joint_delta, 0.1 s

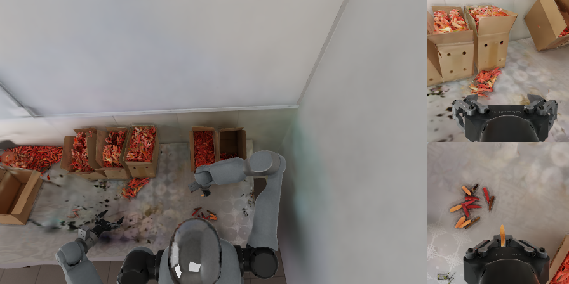R joints -133 -80 76 103 56 -36 -33, 403 -20 144, 7 3 -100, 90 42 8, 9. L joints 110 -68 -91 -113 -14 28 69, 302 467 192, 76 -31 -57, -38 -93 0, 102. Camera -84 -37 1446, 55 -4 -83, -6 -100 1

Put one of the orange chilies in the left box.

R589529515522502515479497
